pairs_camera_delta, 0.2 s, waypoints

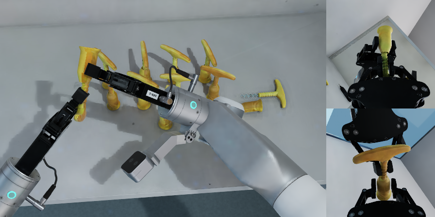R -106 -56 637, -83 -32 -46, 43 17 -89, 28. L -125 -17 637, 61 -79 -2, 8 9 -99, 10. Camera 870, 1 -52 -85

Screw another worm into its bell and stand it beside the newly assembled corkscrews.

R: position x=+1 y=-1 z=+0 rotation rx=+0.0 ry=+0.0 rz=+0.1 grip=-28 | L: position x=+1 y=+1 z=-3 rotation rx=+2.0 ry=-8.6 rz=-0.6 grip=-10
